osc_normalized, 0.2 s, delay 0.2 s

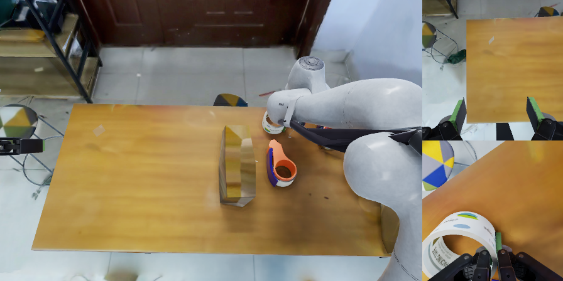R 633 -275 15, 0 0 -100, -50 -86 0, 7. L 348 406 398, 49 -1 -87, 0 -100 1, 88. Camera 69 -10 954, 47 1 -88, 2 -100 0

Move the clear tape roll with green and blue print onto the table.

[-0.005, -0.001, -0.002, 0.000, 0.000, 0.000, 0.00, 0.000, 0.000, 0.000, 0.000, 0.000, 0.000, -1.00]
